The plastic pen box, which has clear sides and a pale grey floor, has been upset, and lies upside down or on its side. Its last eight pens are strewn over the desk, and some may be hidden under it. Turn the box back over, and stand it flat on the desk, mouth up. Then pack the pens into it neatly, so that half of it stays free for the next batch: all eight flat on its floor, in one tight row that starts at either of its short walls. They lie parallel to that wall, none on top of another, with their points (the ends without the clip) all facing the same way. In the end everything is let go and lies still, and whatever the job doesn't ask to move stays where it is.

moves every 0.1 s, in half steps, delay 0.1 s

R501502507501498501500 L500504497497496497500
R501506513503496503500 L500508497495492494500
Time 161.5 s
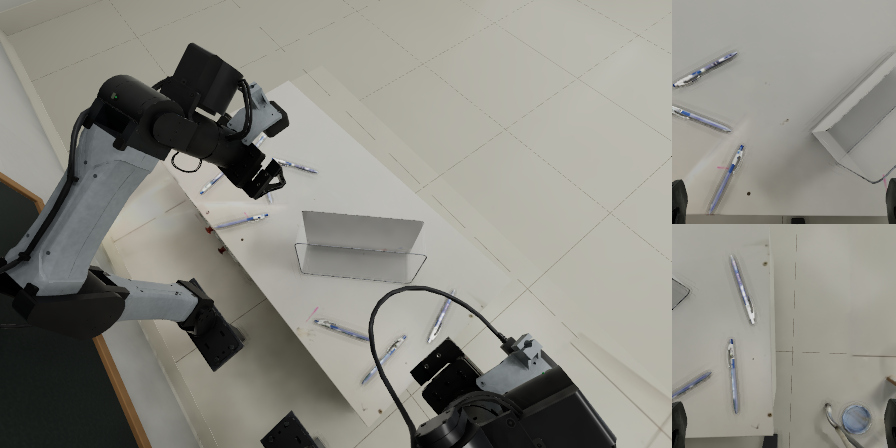C564 R547626251536589529563499423098 L469624341537587532566499424098

R507518545511484509487 L500524489479472481483
R512530574519472515487 L502534482467454468483
R519546619537456528473 L504550469448430453467
R520554652553444538480 L509556463434412442476
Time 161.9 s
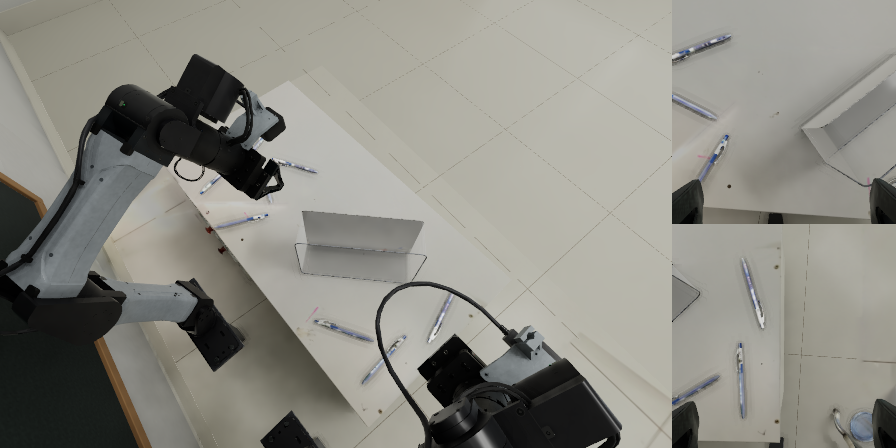C564 R549630258528589537569508428077 L468631339539588527577484439071

R518554676571438549470 L515560461420400438464
R515548687583436556480 L519560462413394437476
R510540688592438562469 L522560465405394441465
R509528687596440563480 L522562465403394444477
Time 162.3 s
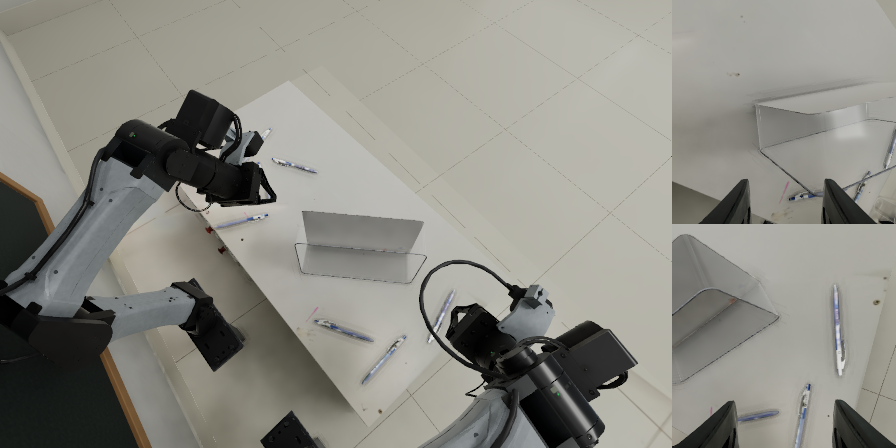C564 R555645283489576564575549456039 L467645333550585515586449497026

R506516684593446561471 L525570468411408452474
R502506677589452556481 L531578471422422461486
R489516643574462546481 L533578483447448470500
R483530610560472537492 L533576494468466478500
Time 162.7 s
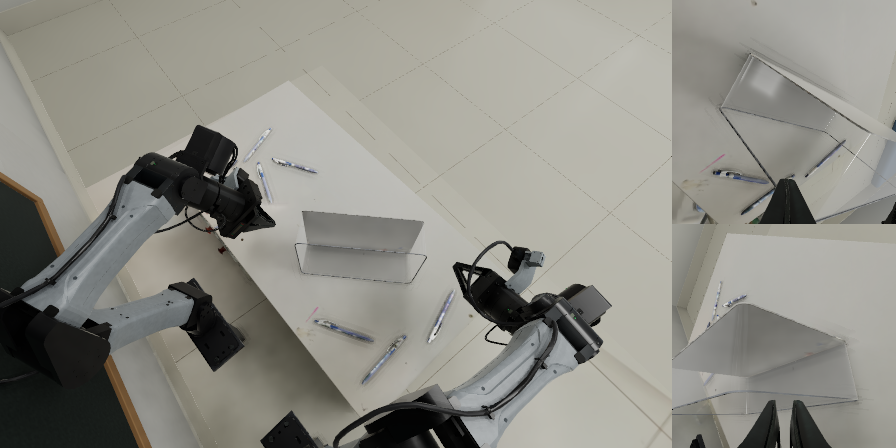C564 R560657310454540579562578496001 L468661327560580504567448553000

R477538563542482527500 L530548502485480484500
R481538538531490515500 L525524506496490487500
R485524519522494509500 L521500508500496489500
R486516511515496507500 L514496503500498492500
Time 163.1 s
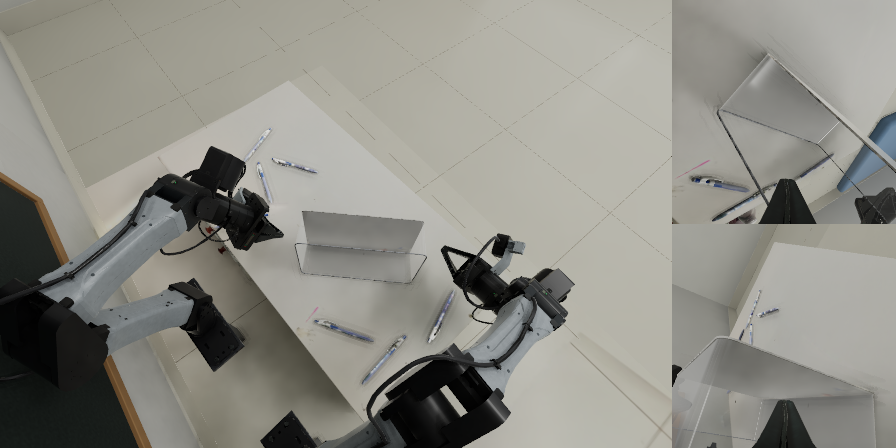C564 R557667317446525581555583510000 L471668328563578506560447560000

R490500510513498507500 L507496496497500494500
R488498508508498509500 L506500492496500496500
R487492507507496510500 L505500490494500497500
R487484507505496509500 L503500489494500497500
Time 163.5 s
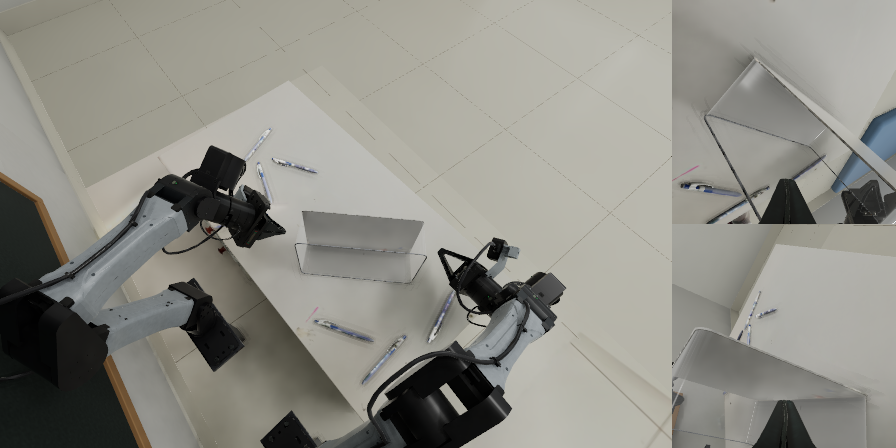C564 R557669317447524581555583512000 L471668329564577507559446560000

R487482507505496509500 L503500489
R488484508507496507500 L502500490
R490486507505496506500 L500500494
R494490503503498506500
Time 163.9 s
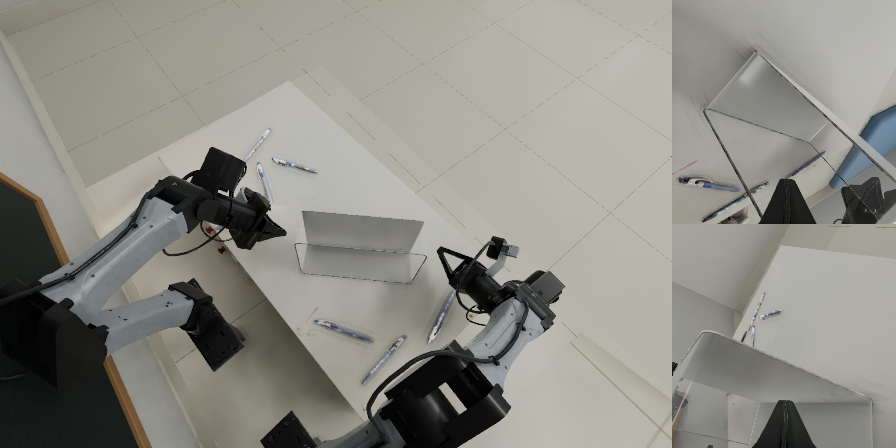C564 R556667318445521581554583515000 L472667328565576506558446561000

R497496500
R499504499
R500506497
R501508499
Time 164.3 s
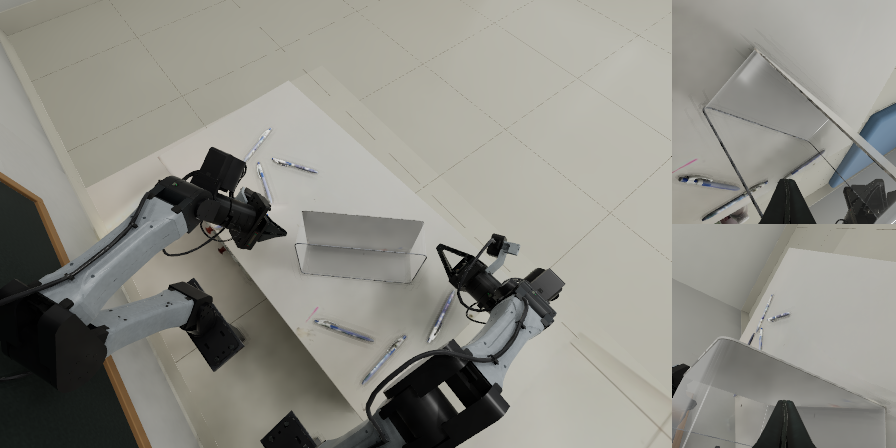C564 R556666318445519581553584516000 L472667327565576505558446561000

R501508499
R501506499
hold
hold
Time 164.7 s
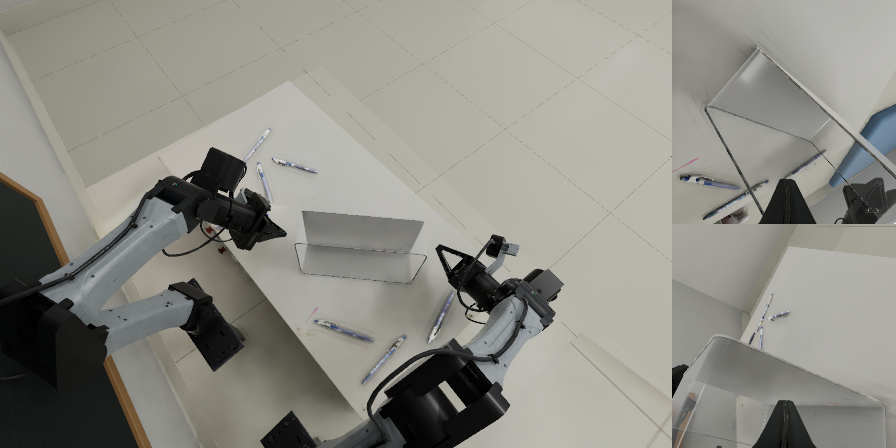C564 R556667318445519581552584515000 L472668327564576505558447562000

hold
R497500500 L506500500
R492500500 L511498500
R473500501 L528496498501502499500
R455496504 L544492500503502497500
R440476510501496501500 L554482504506504492500
R442452517507494499500 L556474513507502487500
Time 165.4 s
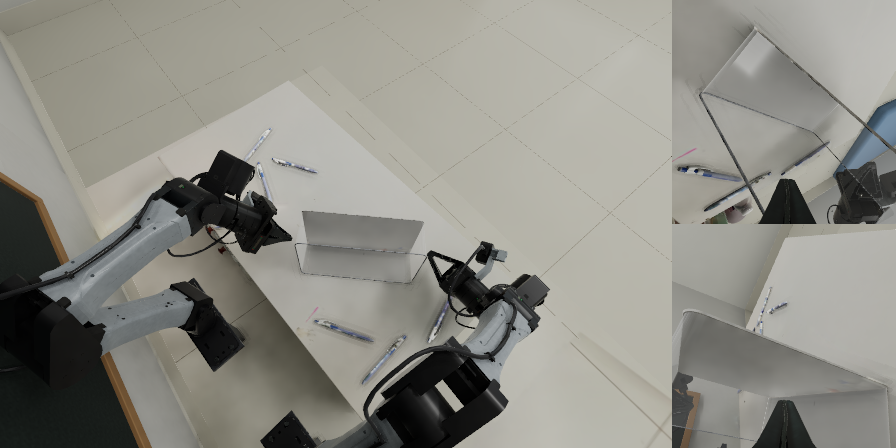C564 R549673317443519580546588511000 L477668324565576500560448560000

R456434517501494501500 L549456520503502486500
R453428511491494511500 L549436520499504482500
R452416507471494519500 L548422518485510481500
R450404500456494523500 L546414514472514482500
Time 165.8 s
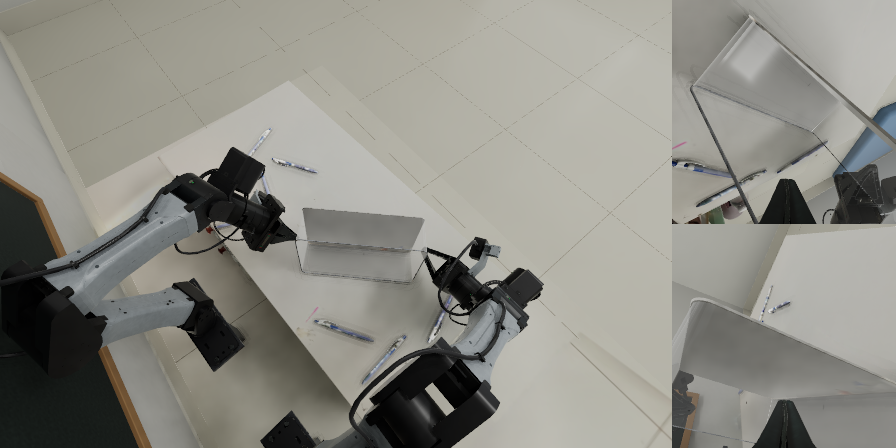C564 R549669319444523580547588508000 L479665326564577498560452564000

R448412486438498525500 L545430507451518483500
R443442472424502530500 L541454494435524487500
R438478457414506532500 L537478481424526492500
R439494453414508529500 L539484474418526495500
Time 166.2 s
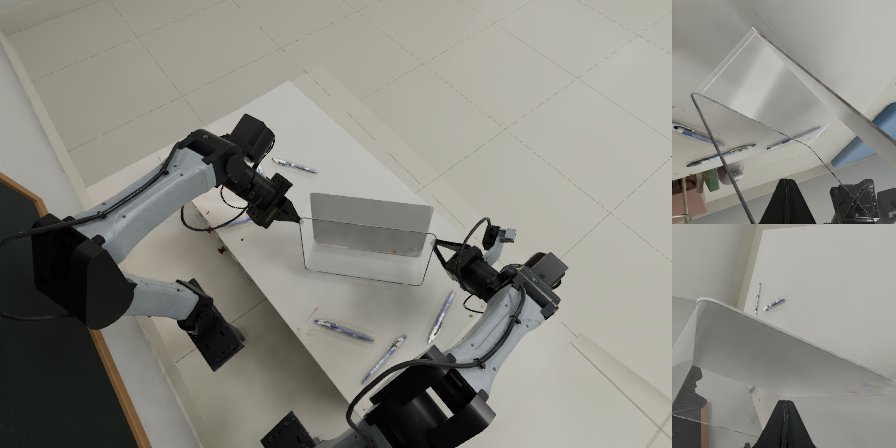C564 R551659317447541574544588483000 L482661331559577475564474572000

R442516459429506526500 L536490471432522490500
R443532466441502522500 L535496470447516487500
R444552479460500522500 L529510470464508482500
R447564490473498518500 L530520477478504480500
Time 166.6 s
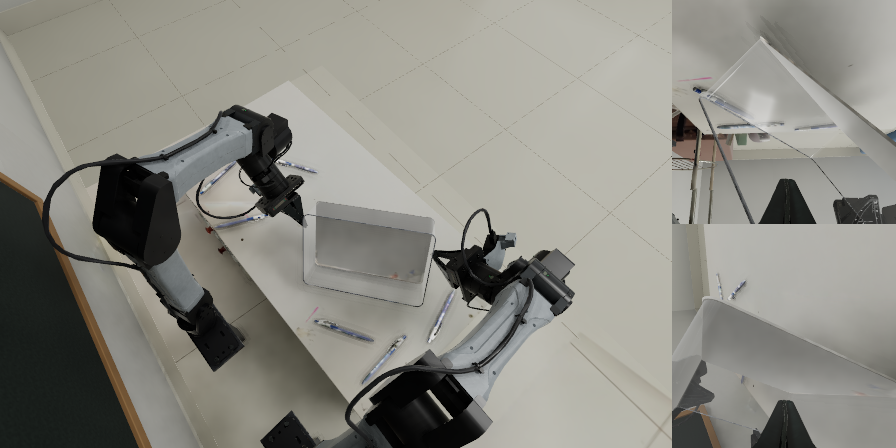C564 R551663312449557565539582458000 L483667330551571451571497570000

R454576510481496515500 L531534495492500477500
R462574530488494514500 L535548511501500477500
R469570554494494511500 L540558536515500475500
R471570569495494510500 L542564554526502475500
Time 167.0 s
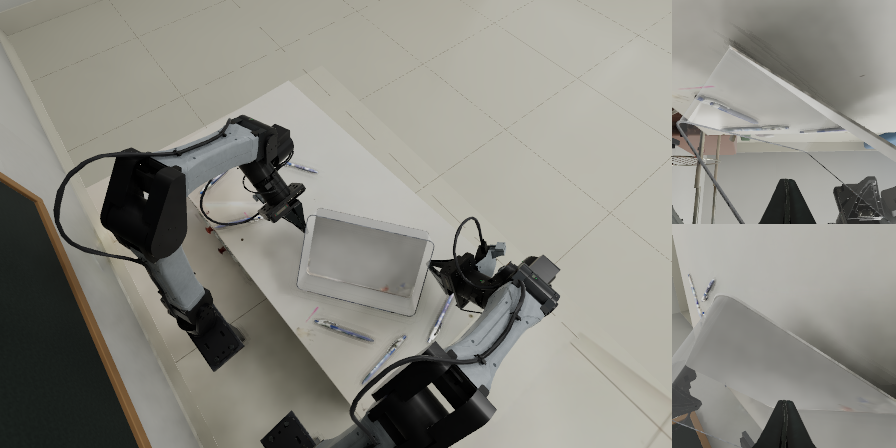C564 R551675313449560562538580453000 L484675331553570451571495570000

R471568571495494510500 L544564558533502474500
R471564571497494511500 L545562559536504474500
R467554559497494511500 L541556549530504477500
R465546547497494511500 L538550541525504479500
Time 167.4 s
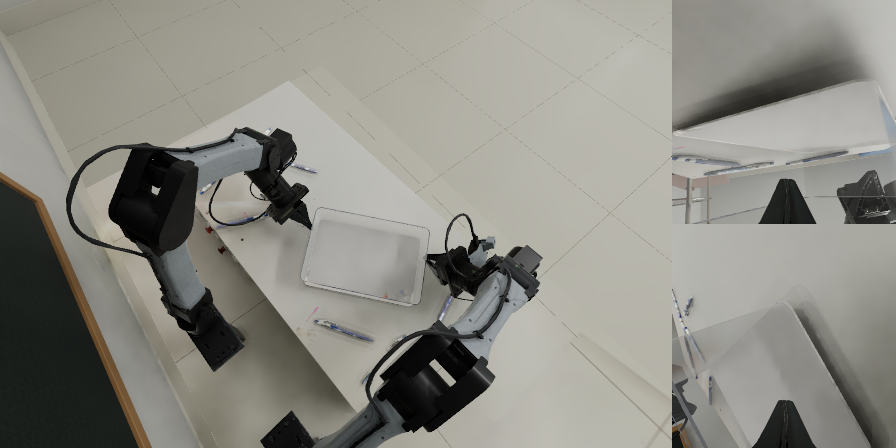C564 R554688322449561561538579452000 L486686339556574463571481568000

R469528535498496507500 L529538528516504485500
R474518528500496506500 L524526519510502488500
R480514519498498504500 L514522512506502492500
R484514515497498503500 L507520504502502496500
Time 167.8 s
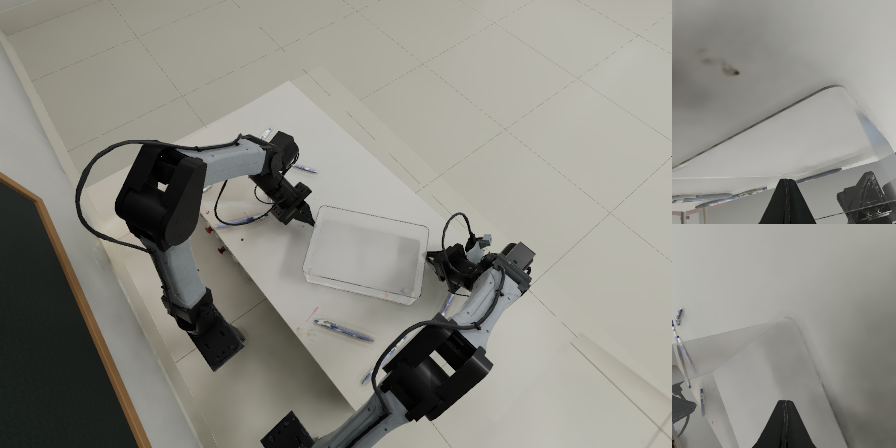C564 R555692324450561562539579453000 L487690343558575468570474566000

R484510512 L506518500
R486508511 L503516497
R484506509 L503512497
R483504508 L503512494
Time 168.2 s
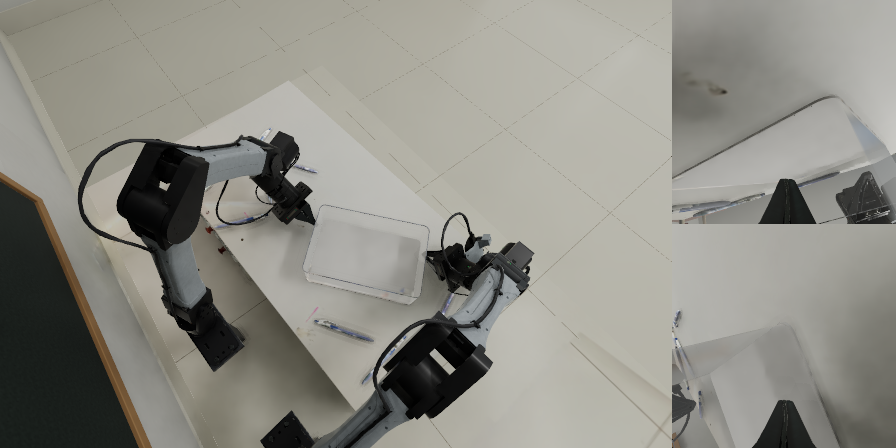C564 R555693325450561561539579453000 L488691344559575469570473566000

R484504507 L503510494
R484504507 L503510494
R484504507 L503510494
R484504507 L503506494
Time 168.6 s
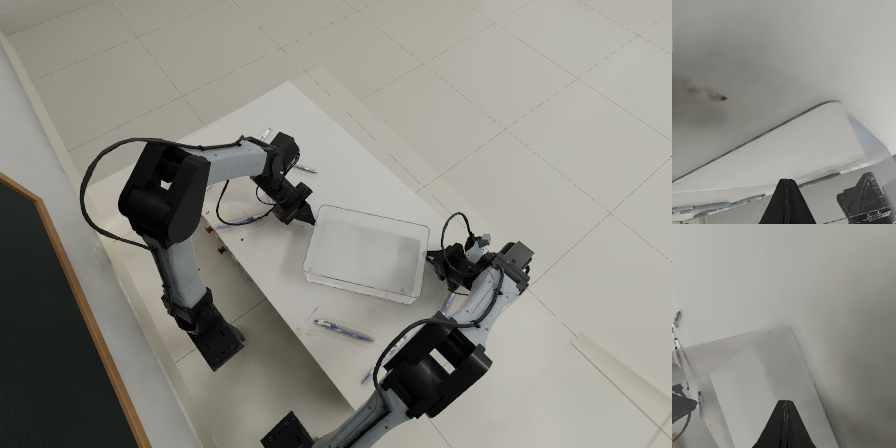C564 R555693325450561561539579453000 L488693344559575468570473566000

R486502505 L502502496
R484502504 L503498497
R486502502 L503498497
R486502502 L503498497
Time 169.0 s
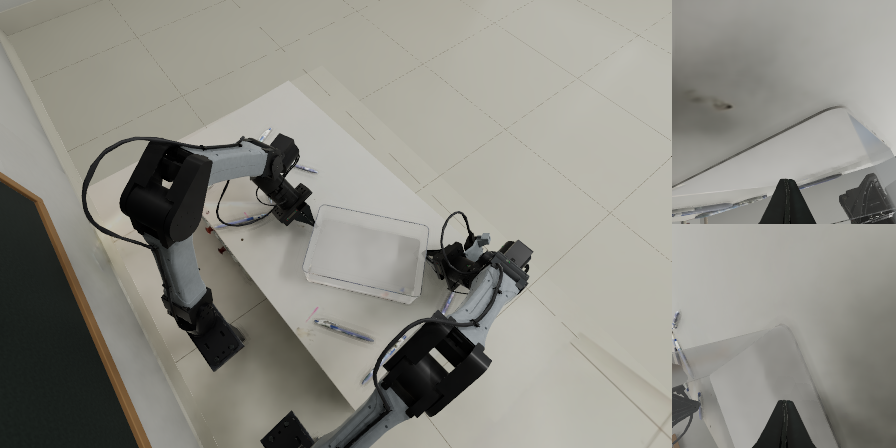C564 R555693326450561561539579452000 L487693343559574468570473566000

R487502501 L503498497
R487502501 L503498497
R487502501 L503498497
R487502501 L503498497
R487502501 L503498497
R487502501 L503498497
R487502501 L503498497
R487502501 L503498497
R487502501 L503498497
R492502500499500501500 L500498500500498500500
R494502497 L497498503
R512494489500504500500 L487492515501494499500
R527488482501506499500 L477486528506488497500
R546458473507512493500 L465454544516482493500
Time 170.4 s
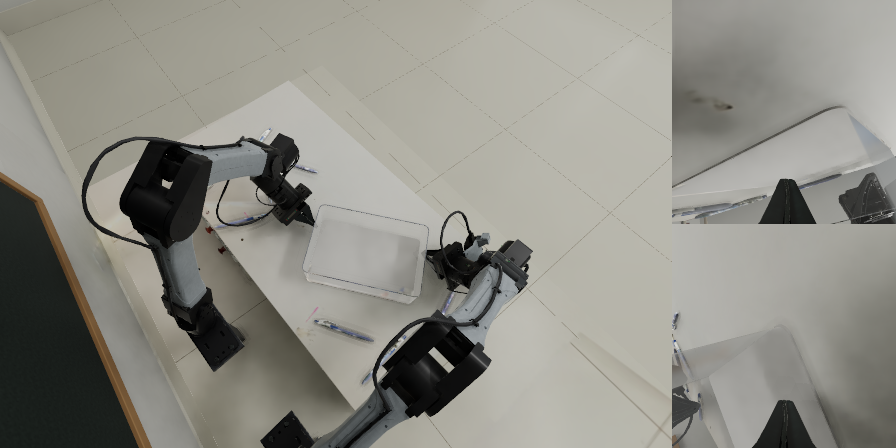C564 R554693326450562561538579451000 L487693344559574468569473567000

R570428464512516486500 L456424558527480491500
R575384454518518478500 L444386564553488492514
R574340447523518470500 L435364562572498495506
R548324435527506455514 L421364539593524511507
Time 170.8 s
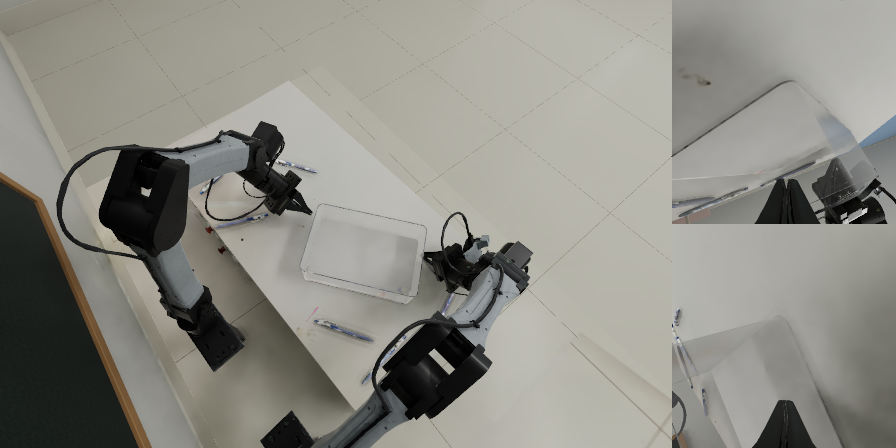C564 R554687323451562561537579450000 L483678351569571484562454564009

R520336428526492446506 L406374523607542528500
R492388422520462428506 L394382513616560550511
R480438417512442414500 L385382512623570563508
R471476417508418401508 L379384509621576578512
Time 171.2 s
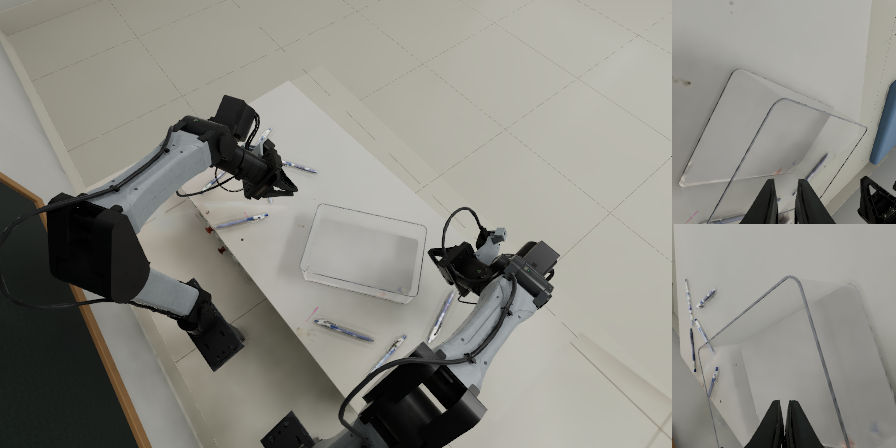C564 R550667315457565562560572466007 L474657351563578507576437515015

R464490413507402394506 L373386505618578587509
R467486413510386394509 L378400505601572589511
R471482409513376397506 L384412505585564587507
R477480409514364404509 L405440507560542572500
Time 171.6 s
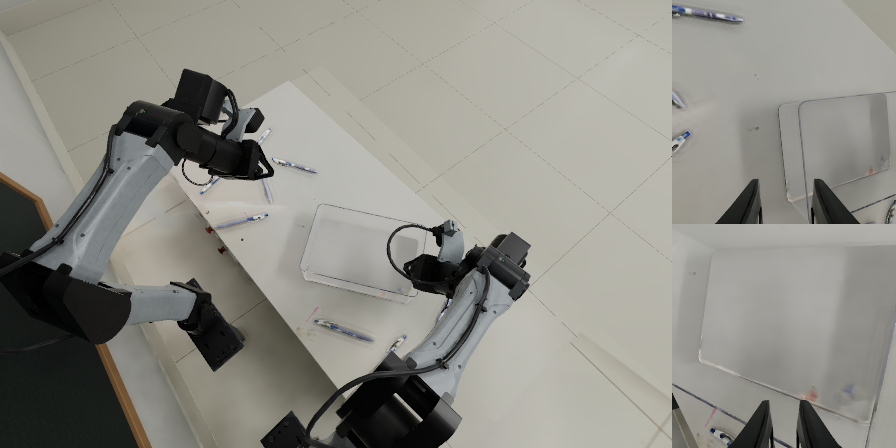C564 R535668306458581541590541511018 L463639350545584529585470457029

R474484406512358411506 L422462508542526556500
R474492406511358424509 L439478508529510539500
R470498404510360435506 L450480511520500527500
R466522403507386449500 L457476516521494519500
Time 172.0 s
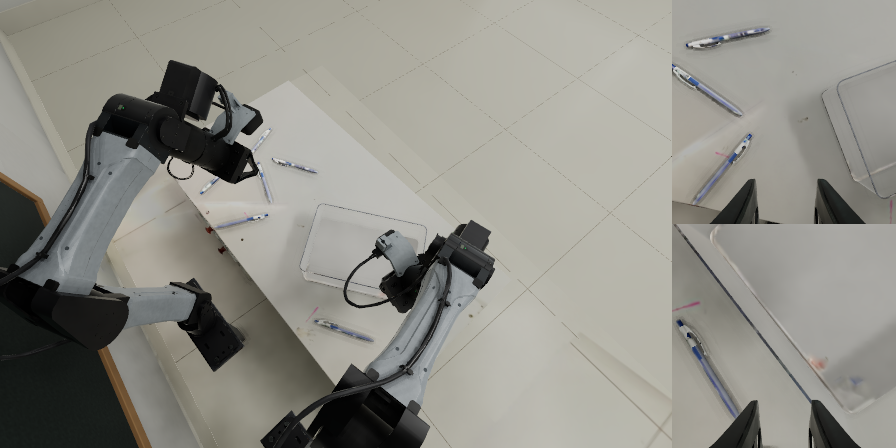C564 R523669296464592517567512573029 L458638349535588532580489442029

R462544404507412461500 L461474517519492515500
R468560417509448469500 L464474517519490515500
R482562440515472472500 L464474517518488513500
R509544472518490475500 L468476516517490512500
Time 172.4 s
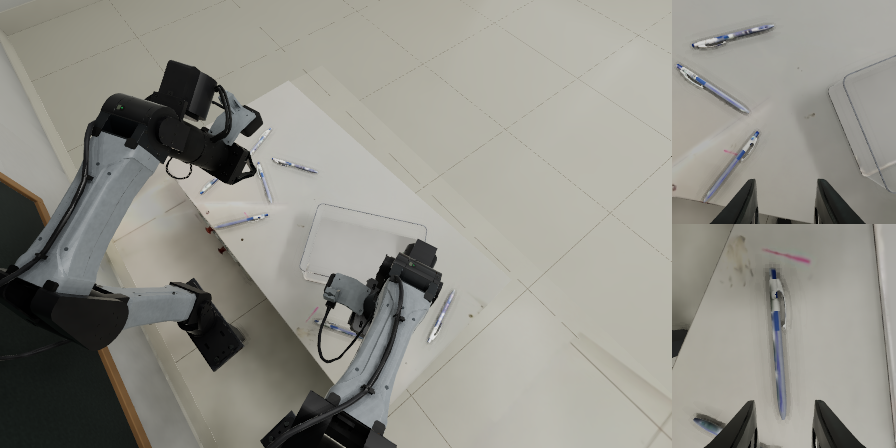C564 R507679279467594500534512593029 L457636349533588535580493441029

R526524495520500478500 L474484513511492509500
R542504512520504478500 L481496509507494507500
R545496510518506481500 L488502508503494506500
R544488508513506482500 L496504504
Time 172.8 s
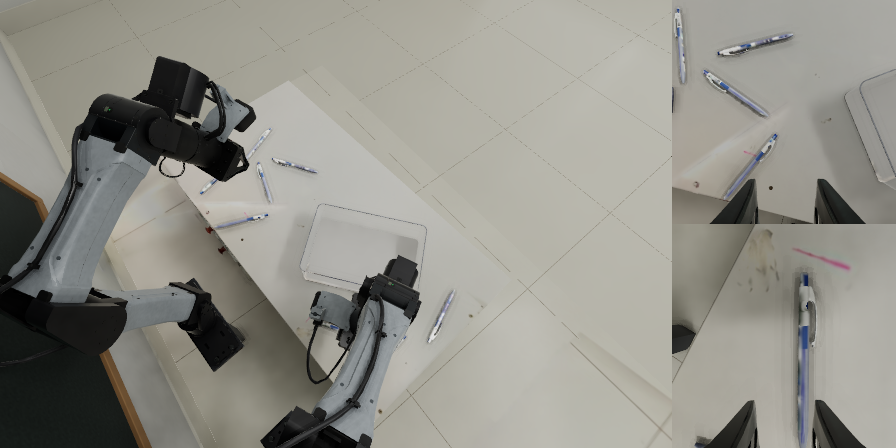C564 R505683278469595503531507595029 L454634350529587540582499443029

R542488504512506483500
R542488501510506485500
R542488501510506485500 L503502500
R535490500509506486500 L503502500
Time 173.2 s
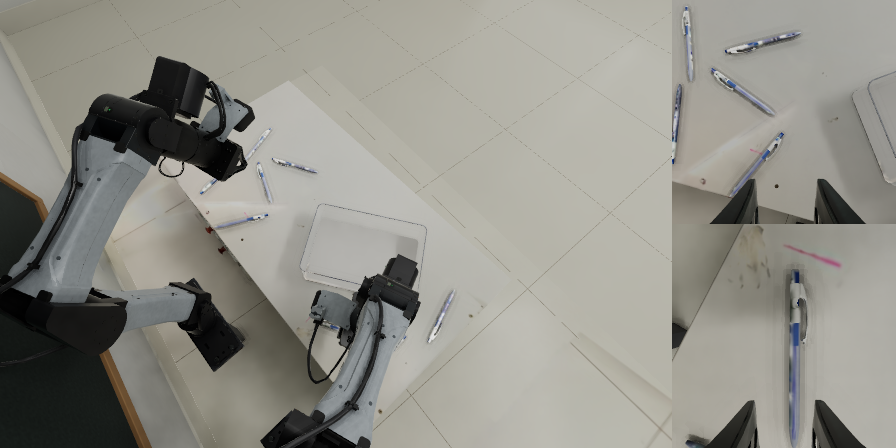C564 R507683279472596505532504595029 L453634350528587541582500443029

R526494498506504492500
R514500498
R504504499
hold
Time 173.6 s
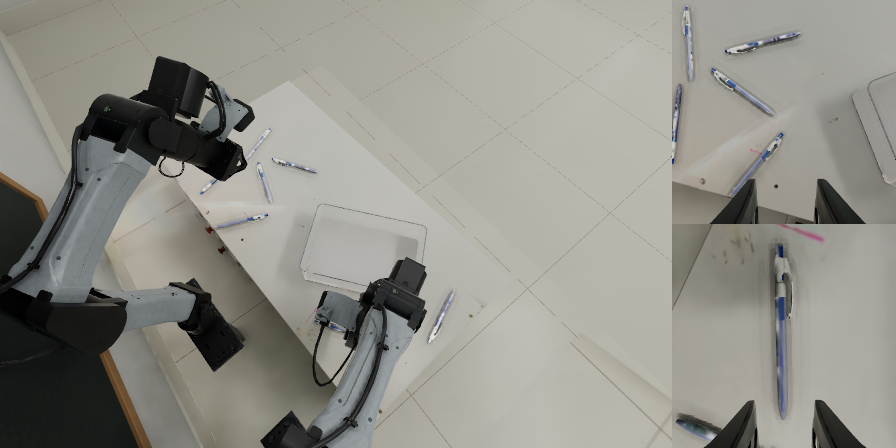C564 R510682279477597509533500594029 L453634351528587541583500444029

hold
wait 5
R497508500
R496514501
R487540504
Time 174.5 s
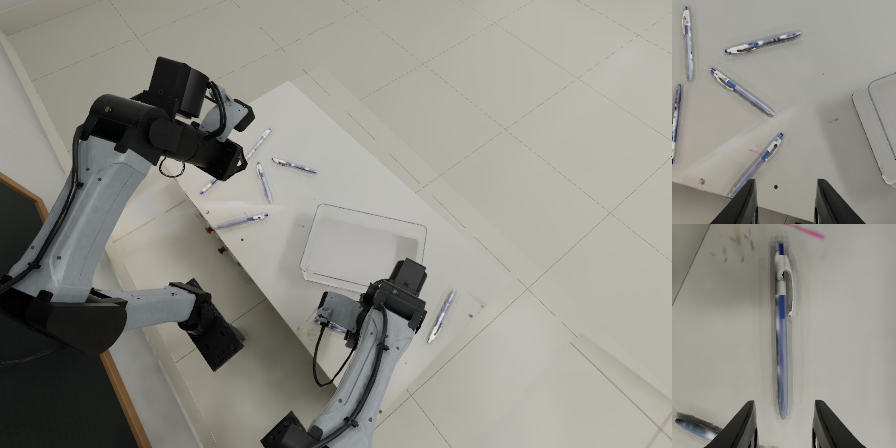C564 R510682278476597508533500594029 L453634351528587541583500444029

R483564508
R480576511
R481574518
R487556524
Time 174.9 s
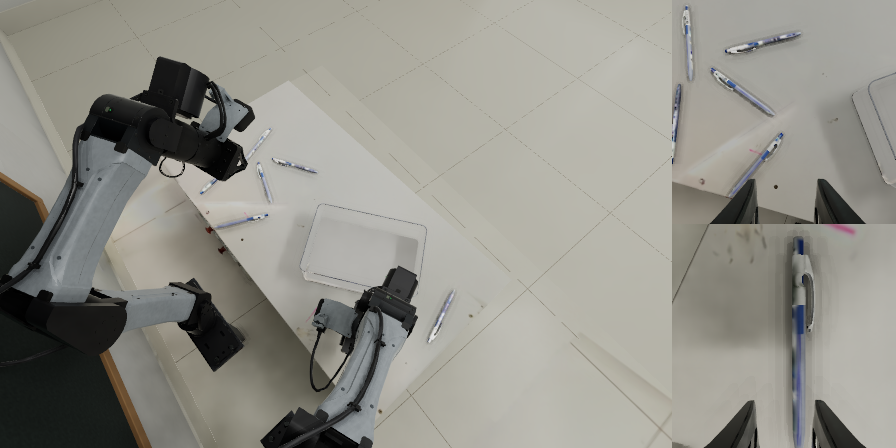C564 R507693277475597506532503595029 L453634351528587541583500444030

R492544524506502497500
R494534522
R492532518
R493524513
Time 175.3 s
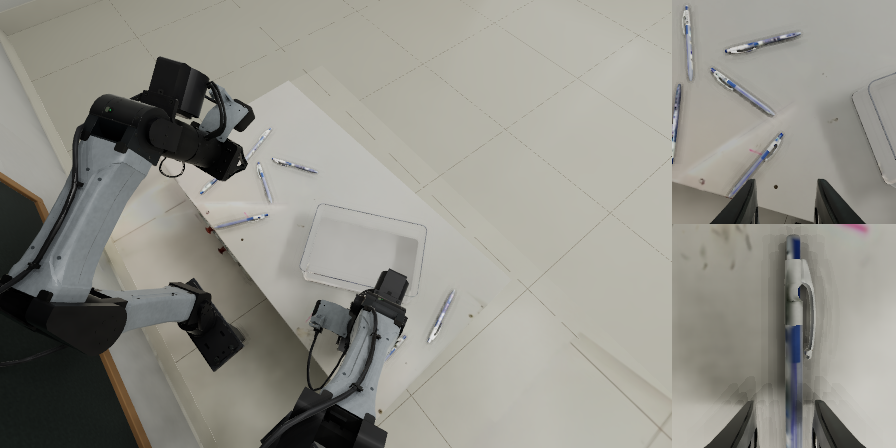C564 R506699279476597508532501595029 L453634351528587541583500444030

R493518510
R495510510
R495510510
R495510510
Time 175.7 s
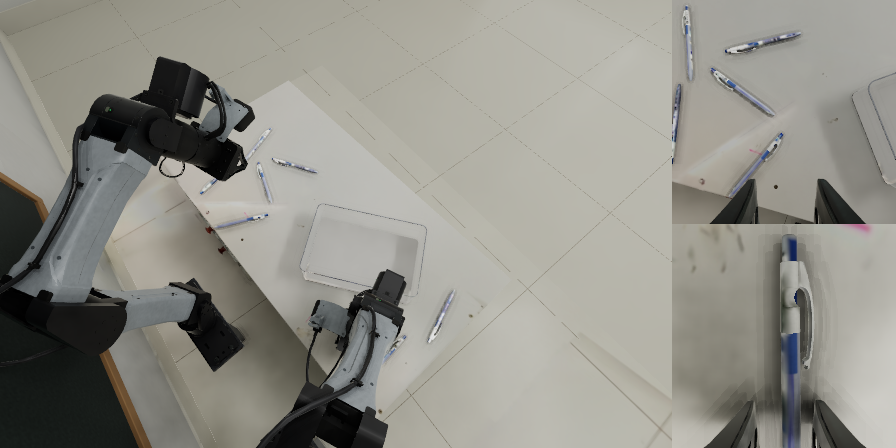C564 R506700279476597508533501594029 L454634351528587541583500444030

R495510510
R495510510
R495510510
R495510510
R495510510
R495510510
R495510510
R497510508
R495510510
R495510510
R495506510
R495502510
R495502510501500501477
R497502508501500501477
R496502507499500501489
R494502505
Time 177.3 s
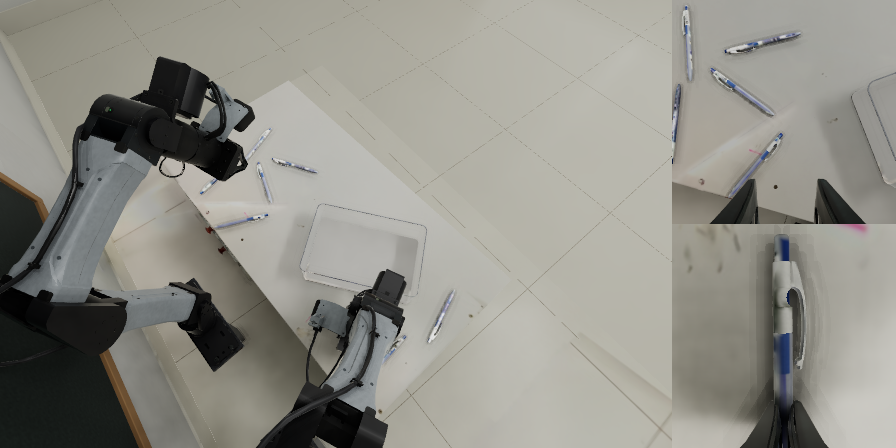C564 R506700279476597508533500594007 L454634351528587541583500444030

R494502505
R494502505
R496496507
R497490506
R500458506
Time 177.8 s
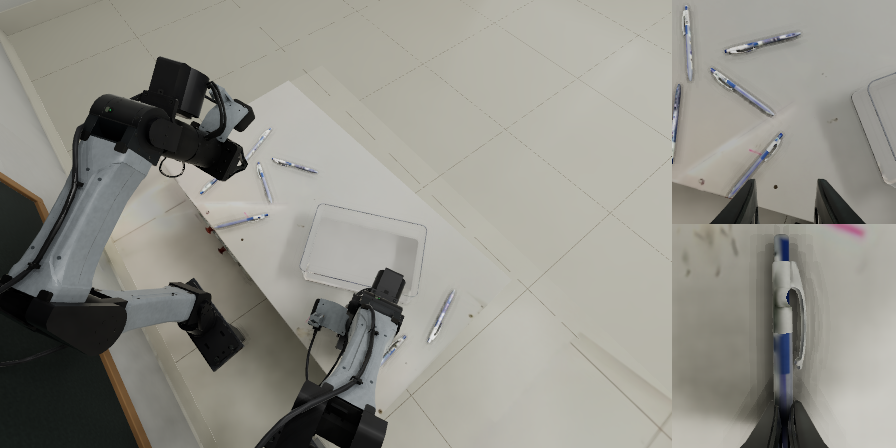C564 R506700280476597508532500595007 L454634351528587541583500444030

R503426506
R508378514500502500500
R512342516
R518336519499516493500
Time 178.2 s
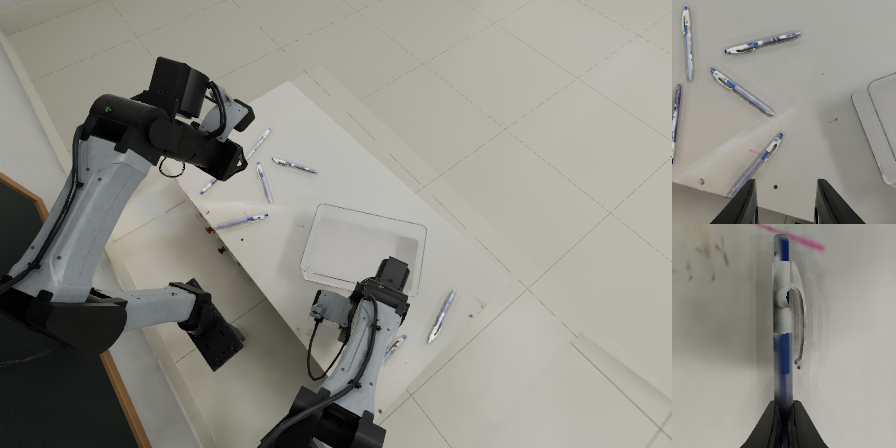C564 R508687285477597509533499595007 L454634351528587541583500444030

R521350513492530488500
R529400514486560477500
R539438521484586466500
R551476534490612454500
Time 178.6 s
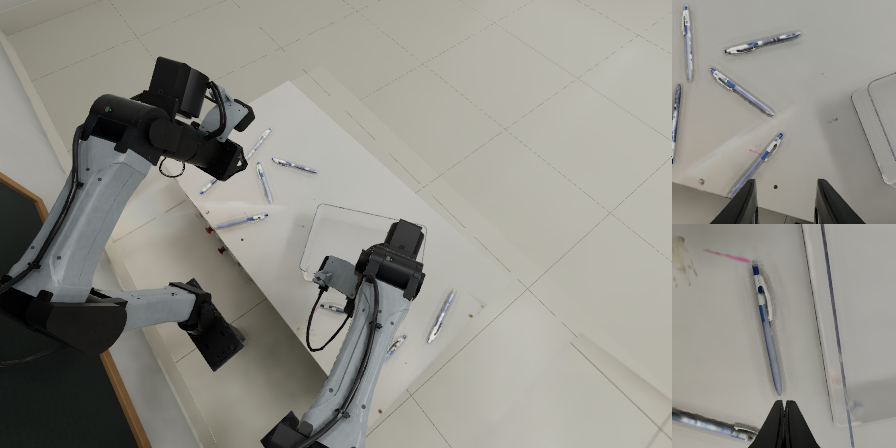C564 R512667292489598514550494586002 L454634351528587541583500444030

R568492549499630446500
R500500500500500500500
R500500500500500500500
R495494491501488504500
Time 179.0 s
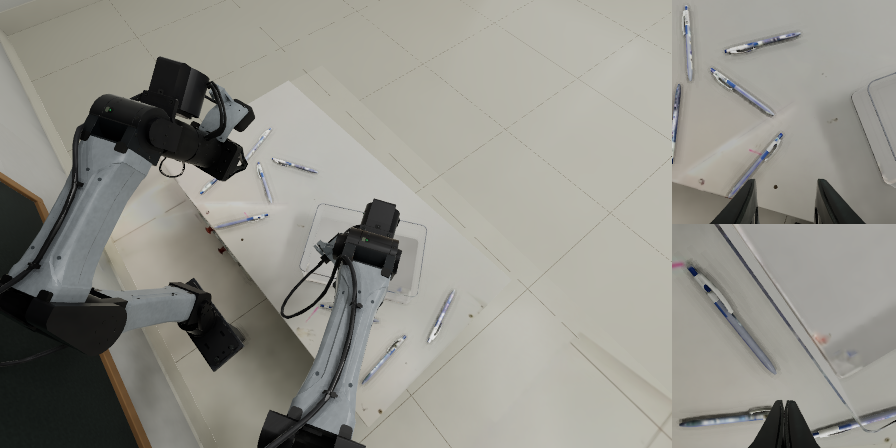C564 R514668295502600509570492571002 L454634351528587541583500444030

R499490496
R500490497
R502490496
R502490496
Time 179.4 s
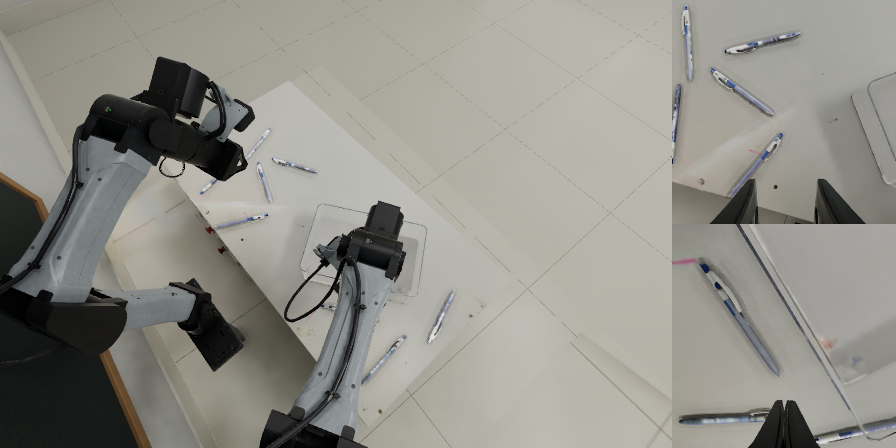C564 R514668295502600509570492571002 L454634351528587541583500444030

R503494494504498499500
R502496493503494500500
R502508484507478504508
R502516482511464509508
R499532470519444515518
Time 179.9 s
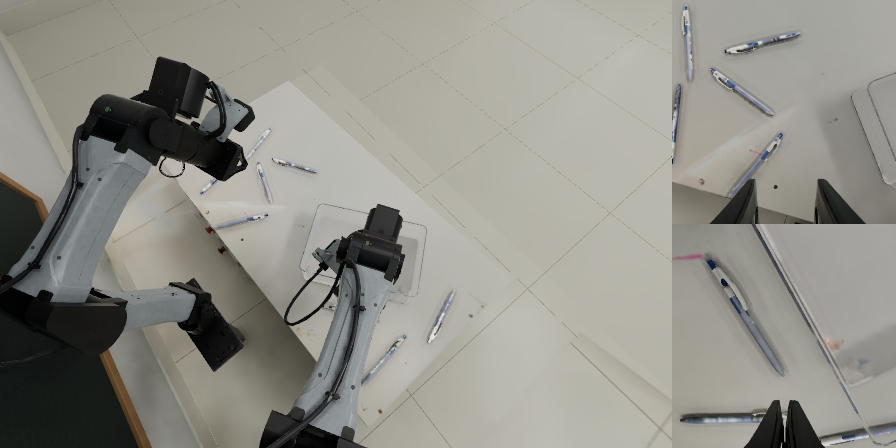C564 R513671292499600507566495575009 L454634351528587541583500444030

R501540472529430519514
R499538479532428519515
R497530491535430517508
R496514507532446511500
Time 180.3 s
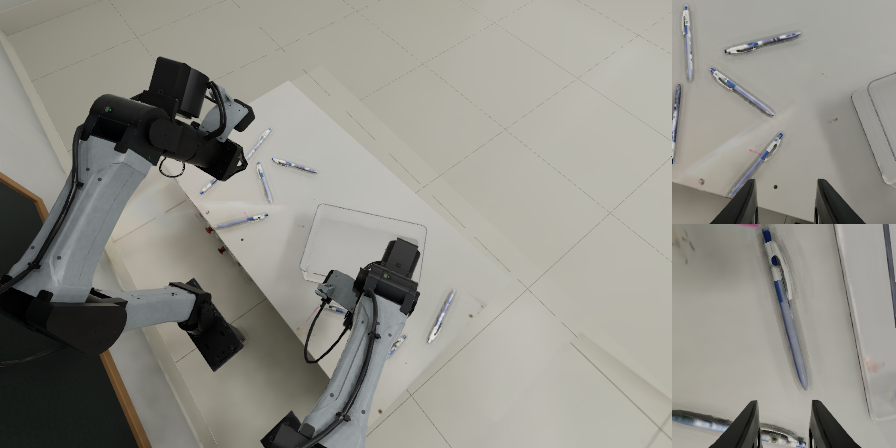C564 R513679285486598512543495590030 L454634351528587541583500444030

R494504511527462508500
R497492514523476503500
R498488513516486502500
R500488508513492502500
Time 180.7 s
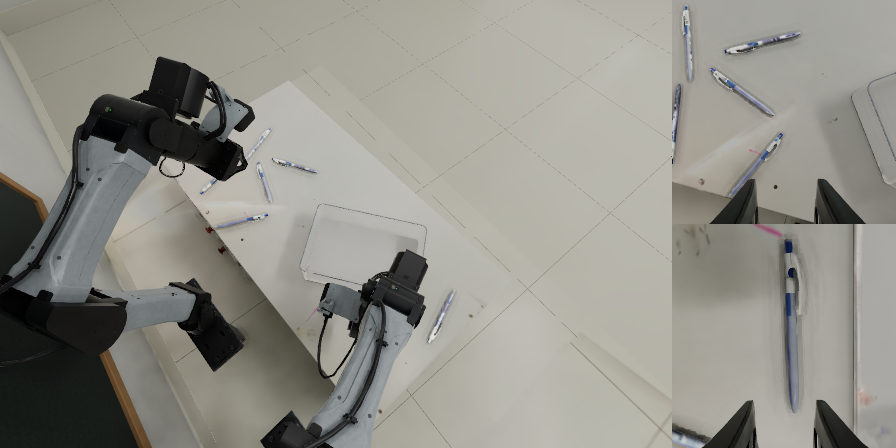C564 R513681285481597517529489595030 L454634351528587541583500444030

R500490506510494502500
R501490504508496500500
R501492501506498500500
R500496500
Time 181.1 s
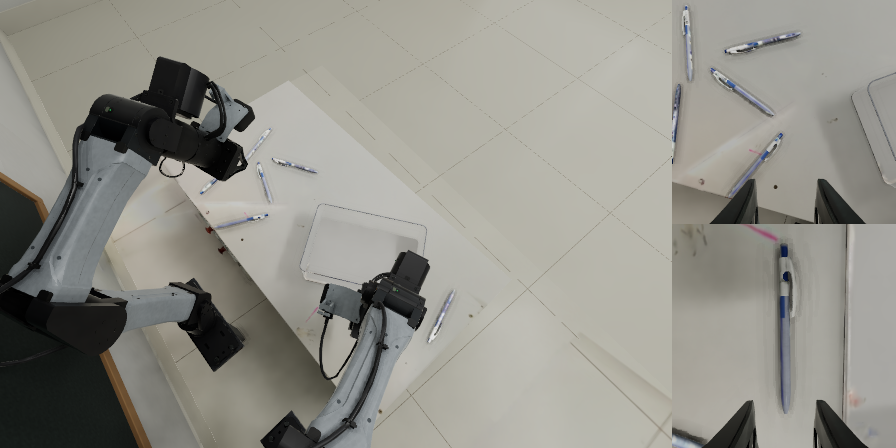C564 R513679286481596520527486595030 L454634351528587541583500444030

hold
hold
hold
hold
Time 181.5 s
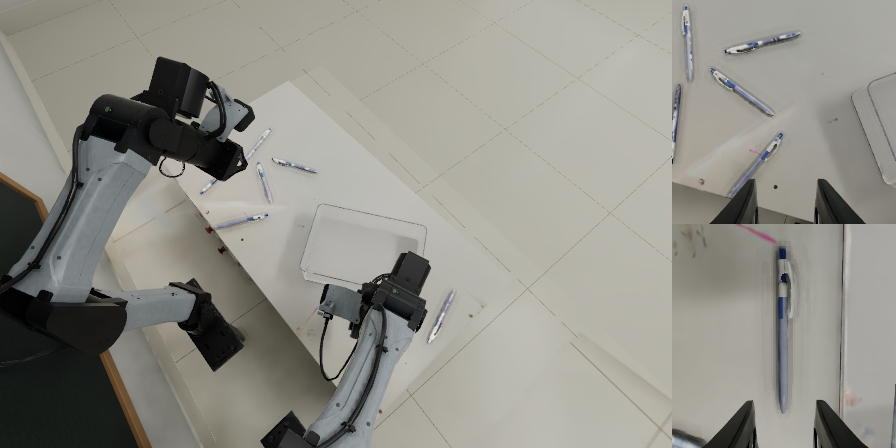C564 R513680286480596521527485595030 L454634351528587541583500444030

hold
R499508501
R498518504
R493550513497502503500
R487578521
R482594525
R479598528
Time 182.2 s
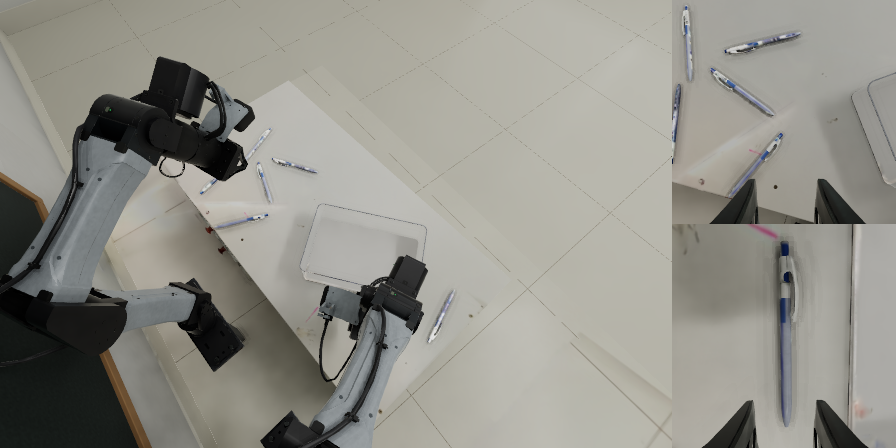C564 R511688286479596519527487595030 L454634351528587541583500444030

R486574529
R492556529
R497536523
R495526515
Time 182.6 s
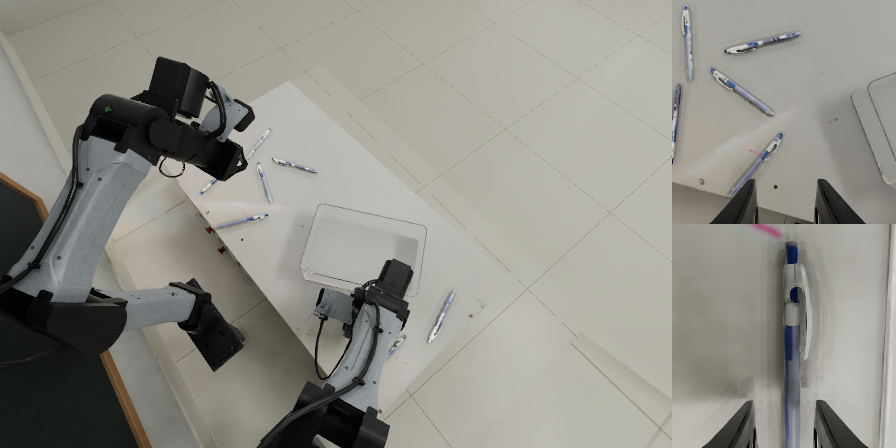C564 R510697289479596520527486595030 L454634351528587541583500444030

R494520508
R493518504
R491518503494500503500
R492518500493500504500
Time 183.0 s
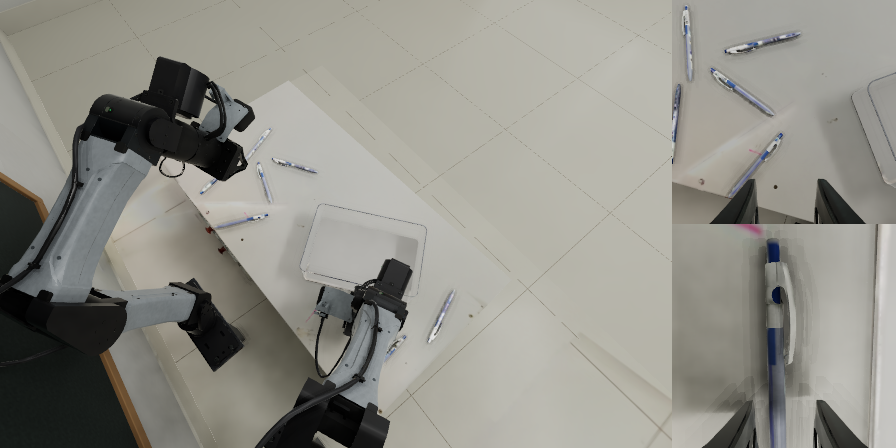C564 R510697290480595522528484595030 L454634351528587541583500444030

R492516500493500504500
R493510501
R497504503
R497504503
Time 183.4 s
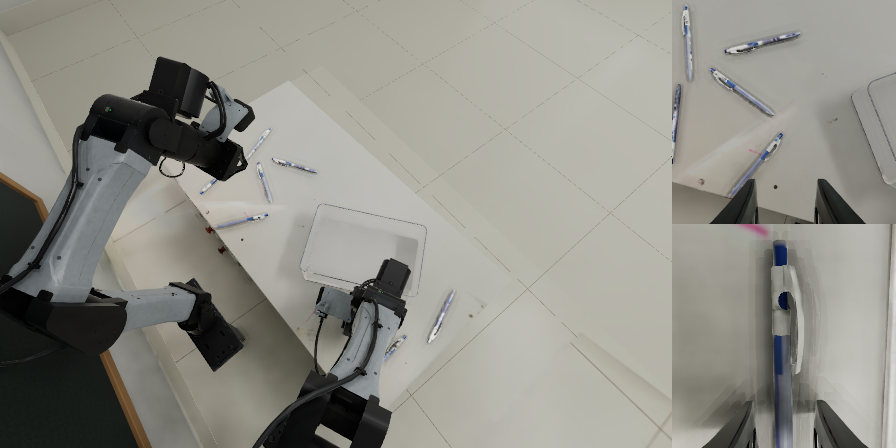C564 R509699290479596520528486595030 L454634351528587541583500444030

R499504501
hold
hold
hold
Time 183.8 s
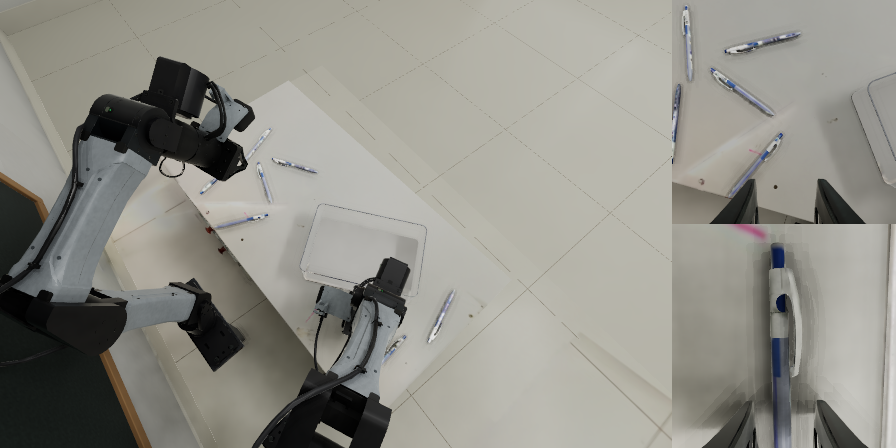C564 R509699290479596519528487595030 L454634351528587541583500444030

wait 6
R499510501
R497518500
R499520499500500500490
R497524497500500500490
R497524497500500500488
R499522499500500500493
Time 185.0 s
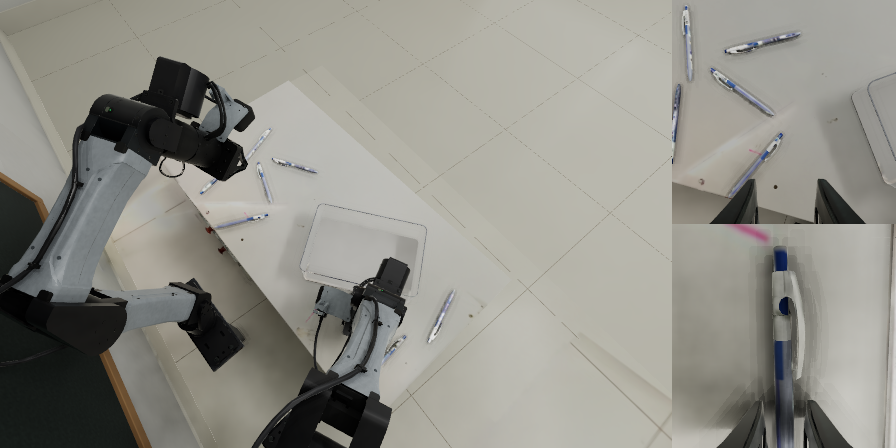C564 R509699290478596519529488595019 L454634351528587541583500444030

R501522499
R501522499
R501522499
R501522499
R501522499500500497492
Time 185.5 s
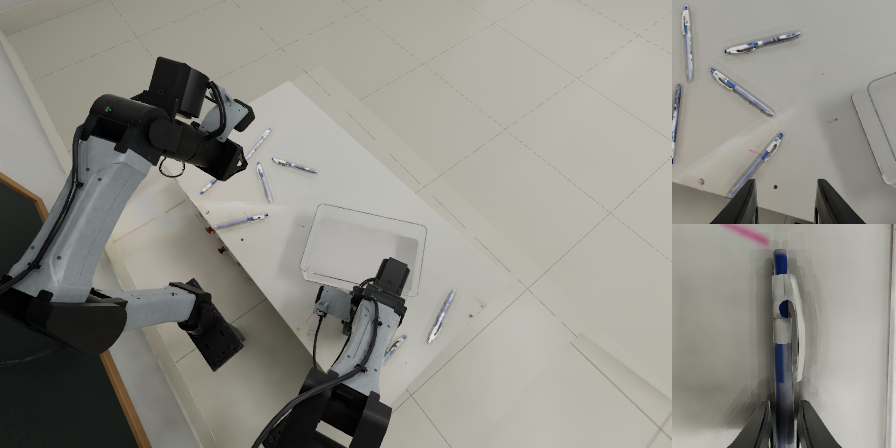C564 R509699290478596519529488595015 L454634351528587541583500444030

R503522497500500497492
R504522499
R506516497
R504516496
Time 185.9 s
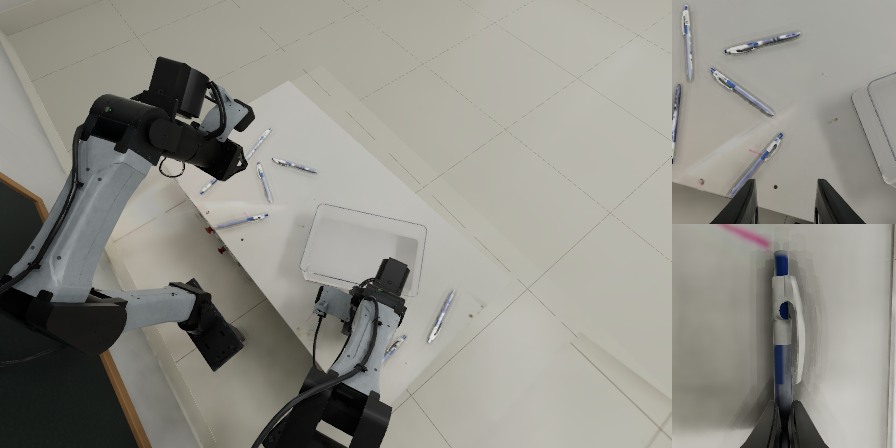C564 R508699290477595519529488595007 L454634351528587541583500444030

R504516496
R503512494
R503508492
R499488479
R494468464
R495424460
R498382460
R513344482500502494500
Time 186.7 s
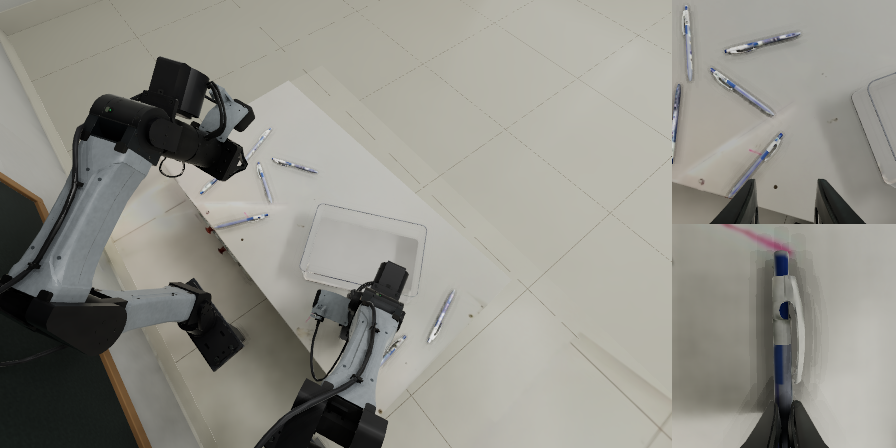C564 R507694286477595519529488595007 L454634351528587541583500444030

R523324498500506494500
R531350507492526488500
R534384501485546484500
R542432504479580475500
